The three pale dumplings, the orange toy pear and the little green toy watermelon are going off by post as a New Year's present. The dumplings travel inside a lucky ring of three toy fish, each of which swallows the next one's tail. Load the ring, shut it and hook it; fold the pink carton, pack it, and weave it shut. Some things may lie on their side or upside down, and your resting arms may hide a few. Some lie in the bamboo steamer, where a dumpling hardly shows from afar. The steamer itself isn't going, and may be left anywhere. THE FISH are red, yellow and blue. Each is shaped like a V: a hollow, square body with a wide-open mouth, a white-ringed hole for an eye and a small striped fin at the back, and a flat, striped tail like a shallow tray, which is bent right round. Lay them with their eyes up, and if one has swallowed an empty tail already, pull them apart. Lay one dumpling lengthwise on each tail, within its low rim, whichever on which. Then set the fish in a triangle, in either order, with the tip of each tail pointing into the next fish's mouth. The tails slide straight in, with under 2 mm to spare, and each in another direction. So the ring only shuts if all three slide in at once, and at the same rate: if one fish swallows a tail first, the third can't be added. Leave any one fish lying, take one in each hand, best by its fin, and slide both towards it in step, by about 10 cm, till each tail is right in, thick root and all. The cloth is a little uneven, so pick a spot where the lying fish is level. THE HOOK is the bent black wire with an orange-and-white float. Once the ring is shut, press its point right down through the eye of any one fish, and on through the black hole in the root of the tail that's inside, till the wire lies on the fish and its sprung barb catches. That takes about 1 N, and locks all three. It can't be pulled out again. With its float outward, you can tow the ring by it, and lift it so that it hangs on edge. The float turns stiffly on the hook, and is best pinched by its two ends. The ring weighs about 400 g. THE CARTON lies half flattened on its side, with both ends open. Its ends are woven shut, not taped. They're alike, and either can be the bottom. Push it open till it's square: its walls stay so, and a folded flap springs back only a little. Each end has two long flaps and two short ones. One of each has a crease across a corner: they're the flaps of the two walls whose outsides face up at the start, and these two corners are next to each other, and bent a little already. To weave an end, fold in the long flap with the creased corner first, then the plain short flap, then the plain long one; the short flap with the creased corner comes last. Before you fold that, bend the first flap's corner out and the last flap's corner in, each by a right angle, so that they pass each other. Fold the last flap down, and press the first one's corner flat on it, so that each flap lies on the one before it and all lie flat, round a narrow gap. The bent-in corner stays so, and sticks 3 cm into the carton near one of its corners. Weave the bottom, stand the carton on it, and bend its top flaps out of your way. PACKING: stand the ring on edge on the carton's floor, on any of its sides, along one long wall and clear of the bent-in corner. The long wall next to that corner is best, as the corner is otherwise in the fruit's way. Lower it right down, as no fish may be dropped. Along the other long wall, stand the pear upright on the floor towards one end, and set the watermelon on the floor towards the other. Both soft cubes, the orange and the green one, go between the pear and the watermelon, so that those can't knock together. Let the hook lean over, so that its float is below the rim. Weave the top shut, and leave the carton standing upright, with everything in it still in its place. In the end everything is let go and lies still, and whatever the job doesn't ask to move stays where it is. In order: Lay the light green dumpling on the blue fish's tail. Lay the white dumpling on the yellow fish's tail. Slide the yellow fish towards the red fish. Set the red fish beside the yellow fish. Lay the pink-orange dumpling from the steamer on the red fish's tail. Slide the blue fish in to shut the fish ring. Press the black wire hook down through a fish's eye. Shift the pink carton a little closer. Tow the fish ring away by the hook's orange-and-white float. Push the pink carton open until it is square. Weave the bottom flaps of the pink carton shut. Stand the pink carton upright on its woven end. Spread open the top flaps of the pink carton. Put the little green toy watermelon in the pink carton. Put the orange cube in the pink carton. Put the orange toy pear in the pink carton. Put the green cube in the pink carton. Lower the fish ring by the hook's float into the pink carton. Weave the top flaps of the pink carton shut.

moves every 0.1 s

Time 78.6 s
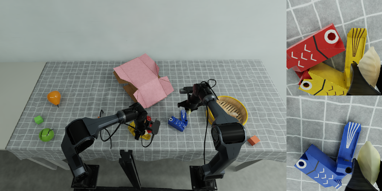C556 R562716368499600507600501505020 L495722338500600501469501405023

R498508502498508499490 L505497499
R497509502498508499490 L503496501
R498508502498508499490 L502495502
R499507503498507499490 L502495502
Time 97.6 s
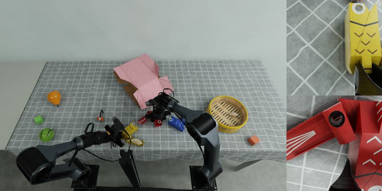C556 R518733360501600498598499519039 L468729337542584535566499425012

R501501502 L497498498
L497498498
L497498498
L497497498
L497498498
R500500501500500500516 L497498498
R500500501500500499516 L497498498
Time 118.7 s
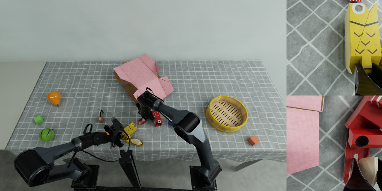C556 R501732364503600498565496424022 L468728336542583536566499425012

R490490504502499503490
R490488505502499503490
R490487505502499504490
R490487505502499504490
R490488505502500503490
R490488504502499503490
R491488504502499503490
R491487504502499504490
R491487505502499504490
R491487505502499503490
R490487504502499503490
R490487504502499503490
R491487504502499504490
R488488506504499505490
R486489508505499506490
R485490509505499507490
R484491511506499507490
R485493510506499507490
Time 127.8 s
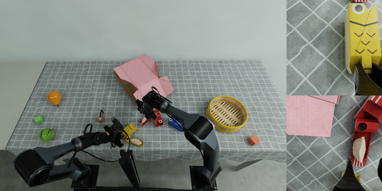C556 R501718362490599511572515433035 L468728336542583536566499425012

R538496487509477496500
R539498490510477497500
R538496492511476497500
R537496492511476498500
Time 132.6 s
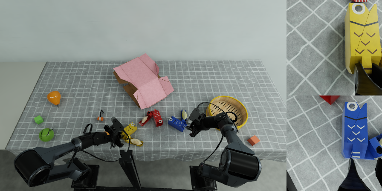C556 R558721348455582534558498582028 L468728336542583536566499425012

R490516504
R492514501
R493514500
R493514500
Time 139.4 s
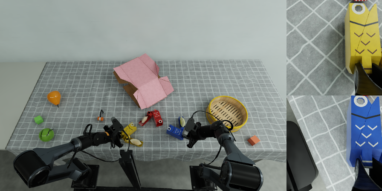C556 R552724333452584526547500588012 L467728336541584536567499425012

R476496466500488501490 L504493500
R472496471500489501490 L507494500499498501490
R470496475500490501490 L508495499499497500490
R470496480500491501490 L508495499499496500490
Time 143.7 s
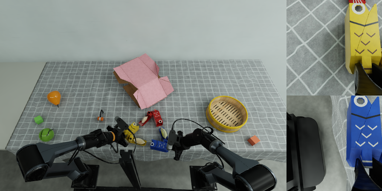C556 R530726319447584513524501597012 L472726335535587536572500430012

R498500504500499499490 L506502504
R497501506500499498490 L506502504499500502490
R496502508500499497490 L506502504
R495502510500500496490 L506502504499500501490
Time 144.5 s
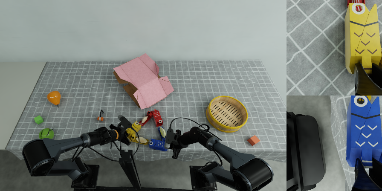C556 R529727321449586512524501597012 L475727337533588535572501430012

R500499503
R500499503
R500499503
R500499503
R499499502
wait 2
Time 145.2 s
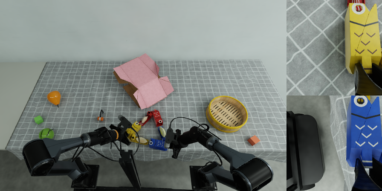C556 R528727321450586512524501597012 L475727337533588535572501430012

hold
hold
R500500503 L501499502
R500500505 L502500504
R499500507 L504500506
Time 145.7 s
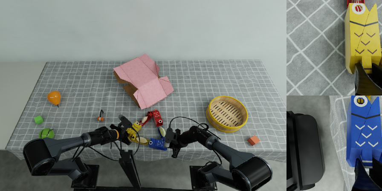C556 R528727322450586511524501597012 L475727337533588534571501430012

R499500508 L504500507
R499500509 L505500508
R498500510 L505500508
R498500510 L505500508
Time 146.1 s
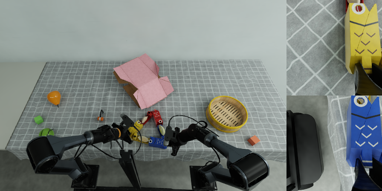C556 R528727324451586511523500597012 L477727339533588534571501429012

R497500510 L505501508
R498500507 L503501507
R498500507 L503501507
R498500508 L503501507
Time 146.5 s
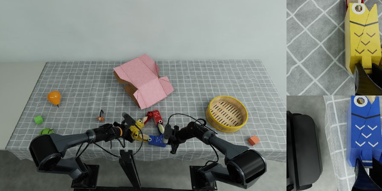C556 R527727327450586511523500597012 L479727341533588534571501429012

R499500506 L502501506
R500500503 L501501504
L500501502
hold
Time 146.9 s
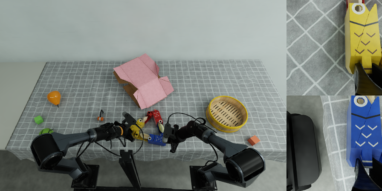C556 R527727328451586512523500597012 L480727342533588534571501429012

L499500502
L499501502
L499501502
L499500502
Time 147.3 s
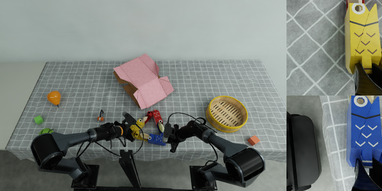C556 R527727328450586512523500597012 L480727342533588534571501429012

L499500502
L499501502
L498501502
L498500502
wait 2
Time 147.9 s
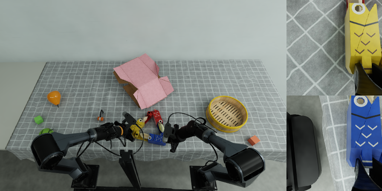C556 R527727328450586512524500597012 L480727342533588534571501430012

R500502500500500501508 L499502500500499499508
R500504500 L499503499501499499500
R499505500500500502500 L499505498502499498500
R499506499500500502500 L498507498
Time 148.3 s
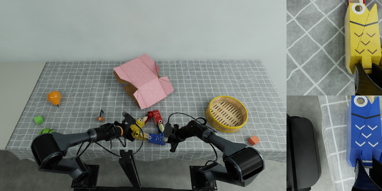C556 R526728329448585513524500597012 L480728342534587536572501430012

R499505501 L501506499
R499503504 L503504501
R499502505 L503504502
R498502506 L504504504
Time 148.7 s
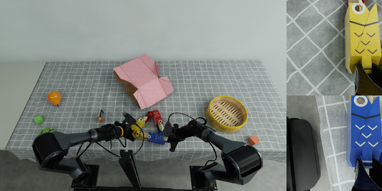C556 R526728330447584513525500597012 L481728343535586537572501430012

R498502507 L504503505
R498502508 L504503505
R498501508 L504503505
R498501508 L504503506
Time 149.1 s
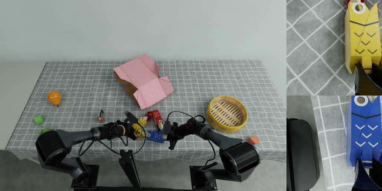C556 R525729333448584513525500597012 L483728345535586537572501430012

R499501505 L502503504
R499501503 L500503502
L498503500
L498503500
L497503500
L497503500
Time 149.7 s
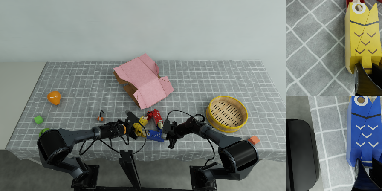C556 R525729334448584513525500597012 L484728346535586537572501430012

L497503500
L498503499
L498503499
L498503499
L498503499
L498503499
L498503499
L500503502
L501503504
R501500503 L504503507
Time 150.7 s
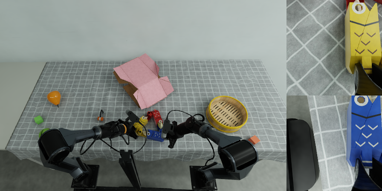C556 R525729334448584513525500597012 L485728346535586537571501430012

R501500506 L505503508
R500500509 L506503509
R498500510 L505503509
R497500510 L505503509
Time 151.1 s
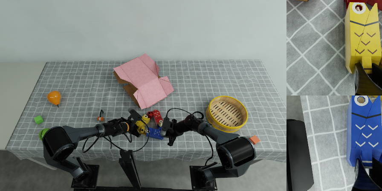C556 R525729338448584514525500597012 L488729349536586536571501430012

R497500511 L505503509
R497500511 L505503509
R497500511 L505503509
R497500511 L504503509
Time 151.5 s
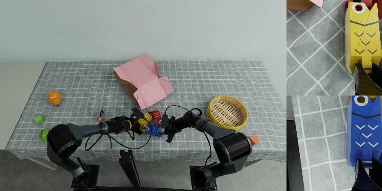C556 R523729342448584514525500597012 L491729352536586537571500430012

R497500511 L504503509
R497500511 L504504509
R497500511 L505504509
R497501511 L505504509
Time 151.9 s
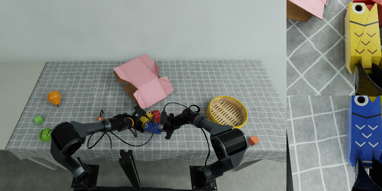C556 R522729346448584514525500597012 L493729355535586537571501430012

R497501510 L504504508
R498501506 L503504505
R498500506 L504503503
R497499506 L505501502
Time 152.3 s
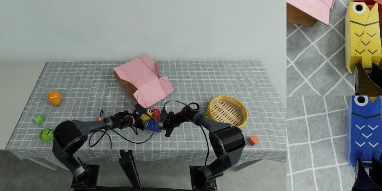C556 R522729349448584513524500597012 L493729358534587537572501431012

R496499505 L505501501
R496497503 L505500499
R496495501 L506498498
R496493501 L506496498
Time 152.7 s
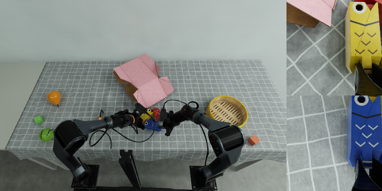C556 R522729350449585513524500597012 L493729359533587536573501431012

R496492501 L506495498
R496492501 L506496498
R496493501 L506496498
R495493501 L506496498
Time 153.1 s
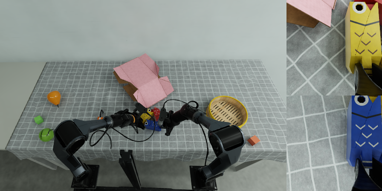C556 R522728350449585512524500597012 L493728359532588536573501431012

R495493501 L506496498
R496494501 L506496498
R495494501 L506496498
R495494501 L506497498
R496494501 L505497499
R496494501 L505497499
R495494501 L505497499
R495494501 L505497499
R495494501 L505497499
R495494501 L505497499
R495493501 L505497499
R496494501 L505497499
R496494501 L505497499
R496494501 L505497499
R496494501 L504497499
R496494501 L504498499
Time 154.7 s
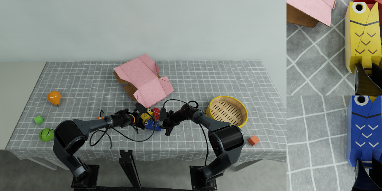C556 R522728350449585512524501597012 L493728358532588535573501431012

R496494501500500502520 L505498499501501498520
R496494501500500502520 L504497499501501498520
R497496500500500502512 L501499501501500499512
R500499497 L494501503
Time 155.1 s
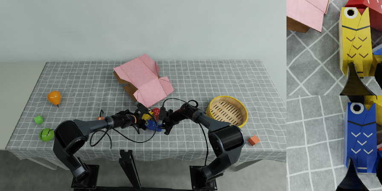C556 R521727351448585513524500597031 L496727357535587535571500430031

R500499497 L494501503
R500499497 L495501502
R508488496 L490489497
R515476494 L484477491
R520465499500503502500 L471469491498495502500
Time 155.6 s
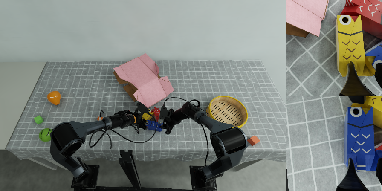C556 R523722350447584513524500597031 L497721356538585537571499429031

R523461505500506503500 L458471492495492504500
R519467513500509504500 L447483500492488507500
R514474518500511505500 L443491508491486507500
R510479521500513505500 L441496511490484507500
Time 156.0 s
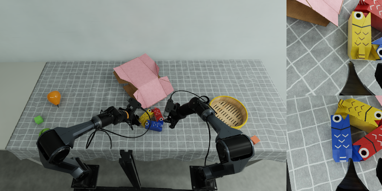C556 R527712355445581519533501594031 L485713357532588536577498436031

R507486515500510504500 L454501508492488506500
R504488517500510505500 L455505507492488506500
R502489522501511506500 L451508509491488506500
R502488528502514507500 L445508511491486506500
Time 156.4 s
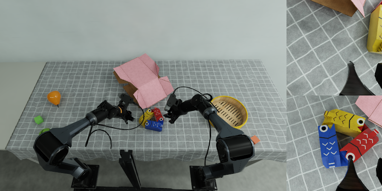C556 R528708361442578525543502590031 L474712361525591534584497446031

R503493522501511505500 L455507507492489505500
R503495525500512505500 L456508506492489505500
R502495528500513506500 L452509507491488505500
R502494533501515507500 L446511509490486505500
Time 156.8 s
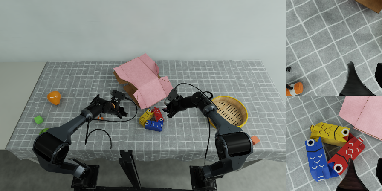C556 R527705369441574533553504585031 L463712365519593532589497455031

R503496525501512505500 L456512504491489505500
R503496525501512505500 L456514503490489505500
R503495528501513505500 L453514504489488505500
R503494533501515506500 L446515506488486505500
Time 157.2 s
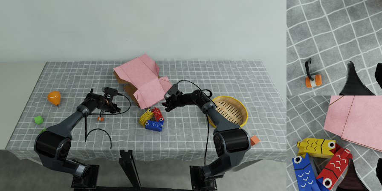C556 R527703377442570541563507577031 L452713370513595529594498465031

R503495525500512505500 L457514502490489505500
R503495525500512505500 L457514501490489504500
R502495527501512505500 L453513502489488504500
R502494532501514506500 L446514504488487505500
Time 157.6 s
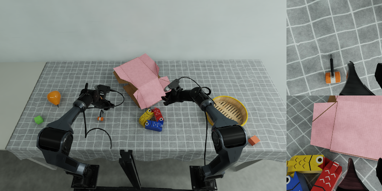C556 R527701386444566549572510569031 L442714374508596525597498475032

R503496524501511505500 L457513499489489504500
R501495528501513506500 L471512494491493503500
R500493535501516507500 L481510490493496503500
R501493531501514506500 L485509490494497503500
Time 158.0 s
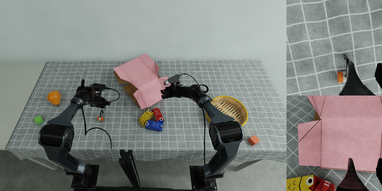C556 R527699395447562558580514558031 L436715376506597522598498480032

R502493534501516507500 L485509490494497503500
R501493538501517508500 L485509490494497502500
R501495533501515507500 L485509490494497502500
R501497535501515507500 L486509490494497502500
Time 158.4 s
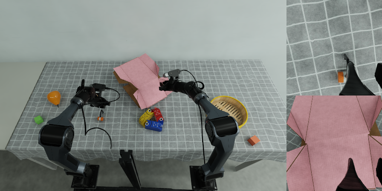C556 R526698406452557567587520545031 L436715376506597522598499480032

R501499538501515507500 L486509490494497502500
R501500539502515506500 L486509490494497502500
R501503538501514506500 L486509490494497503500
R501504534501512505500 L486509490494497503500
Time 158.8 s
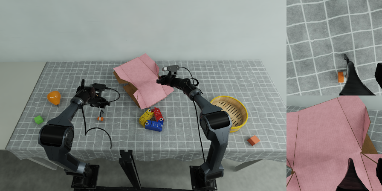C556 R525698419459553574591527532031 L436715376506597523598499480032

R501504531501511504500 L486509490494497502500
R502504526502509502500 L486509490494497502500
R503503520502507501500 L486509490494497502500
R503503516502505501500 L485510490494497502500
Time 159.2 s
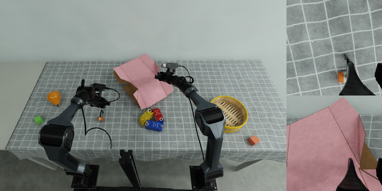C556 R524700426463551578592531523031 L436715376506597523598499480032

R504502514501505500500 L486509490494497502500
R504501512501504500500 L486509489494497502500
R504501511501504500500 L486510489494497502500
R504501510502503499500 L486510490494497502500
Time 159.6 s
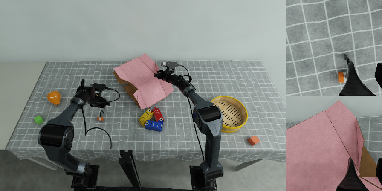C556 R524701430465550579592533520031 L436715376506597523598499480032

R504501511502504499500 L486509490494497502500
R503500509502503499500 L486509490494497502500
R504500506501503499500 L486509490494497502500
R504499504 L486509490494497502500
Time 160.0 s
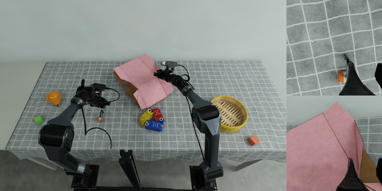C556 R524702432467550580593534517031 L436715376506597522598499480032

R505499503 L486510489494497502500
R505498502 L489508491494498502500
R505499502 L493507493496499502500
R504499502 L494506494497499502500
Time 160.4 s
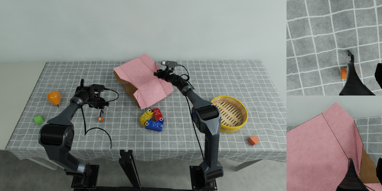C556 R524702432467550580593534516031 L434716375505598519598499482032

R504499502 L494505495498499501500
R505498501 L495505495
R504498501 L495505495
R504499501 L495505495
R505499501 L495505495
R505499502 L495505495
R505498502 L495505495
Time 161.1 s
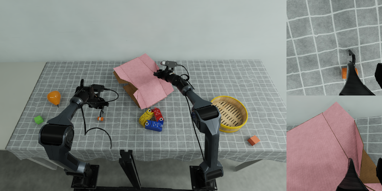C556 R524702432467550580593534517031 L434716375504598519598499482032

R505498502 L496504496
R505499501 L498503497
R505498501 L499501498
R505498502 L499501499
R505499502 L499501499
R505499502
R505498501
R505498501 L499501499
R505499502
R505499502
R505499501 L499510501500499500500
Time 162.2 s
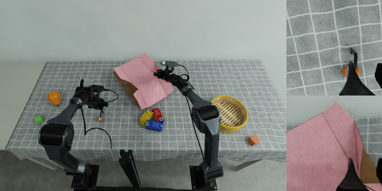C556 R524702432467550580593534517031 L433717374504598518598499482032

R505498501 L499518502501499499500
R505499502 L499521505503499498500
R505499502 L499519507504499498500
R505499501 L501512507504499498500
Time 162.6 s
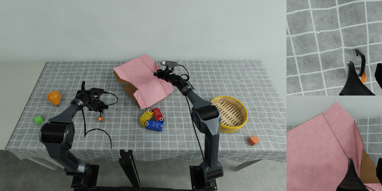C556 R524702432467550580593534517031 L432723374504598519599499483032

R505499501 L502509507503499498500
R505498502 L503508506
R505499502 L503508506
R505499501 L503508505
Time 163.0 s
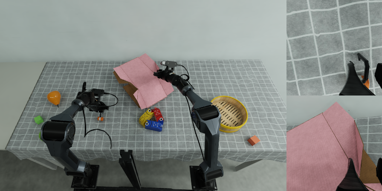C556 R524702432467550580593534517031 L432726375504598519599499483032

R505498501 L503507505
R505499502 L503506504
R505499502 L503505504
R505499501 L503504504501500499468
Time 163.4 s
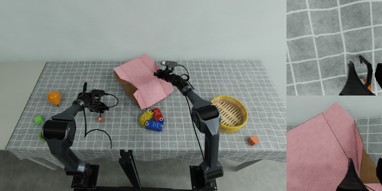C556 R524702432467550580593534517031 L432728375504598519599499483025

R505498502 L503502504501500499468
R505499502 L503500503502500499482
R505499501 L503499503502500499495
R505498501 L503500503502500499495
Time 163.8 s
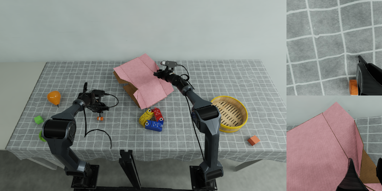C556 R524702432467550580593534517031 L432729375504598520599499483005

R505499502 L503499503502500499495
R505499502 L503499503
R505499501 L502499503
R505499501 L502499503
R505499502 L503499503
R505499502 L503499503
R505498502 L503499503
R505498501 L502499503
R505499501 L502499503
R505499502 L502500503
R505499502 L502499502
R505499501 L502499502
R505498501 L502499502
R505499501 L502500502
R505499502 L505476502
R505499502 L507452502
R505499501 L521451501500502499495
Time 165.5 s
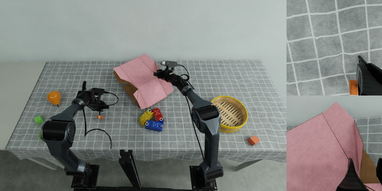C556 R524702432467550580593534517031 L433723376505598520599498483005

R505499501 L534461500500504499495
R505498502 L542475498499505500495
R505498502 L532484498499503500495
R505499501 L532486497499503501495
